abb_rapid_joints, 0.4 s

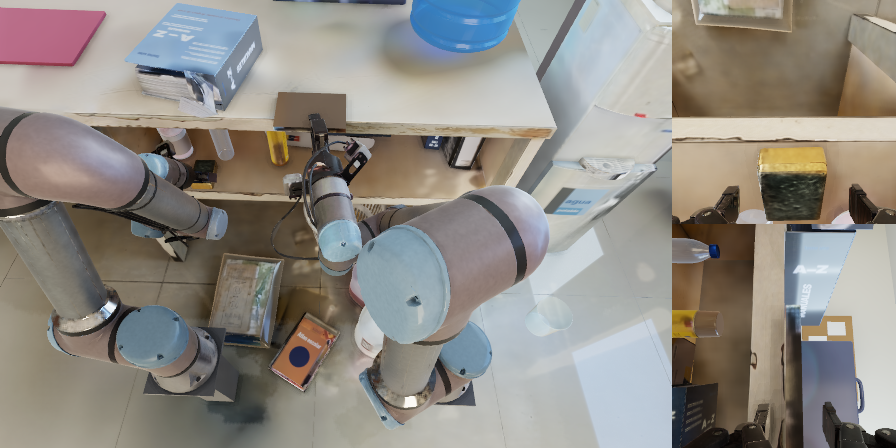R joints 120 -82 138 -238 -107 90, 433 6 763, 98 21 2, -2 0 100, 45. L joints 81 -72 141 -194 -85 -6, 524 385 446, 58 0 -81, 0 100 0, 87. Camera -198 -49 1362, 53 0 -85, 3 -100 2
T_ROB_R: MoveAbsJ [119.9,-81.6,138.0,-237.6,-107.4,90.4], vmax, fine, tool0;
T_ROB_R: g_MoveTo 45.4;
T_ROB_L: MoveAbsJ [81.4,-72.3,141.1,-193.7,-84.7,-6.4], vmax, fine, tool0;
T_ROB_L: g_MoveTo 87.1;

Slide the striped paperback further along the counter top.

T_ROB_R: MoveAbsJ [130.6,-80.7,135.1,-234.5,-124.6,90.5], vmax, fine, tool0;
T_ROB_R: g_MoveTo 45.1;
T_ROB_L: g_MoveTo 87.2;
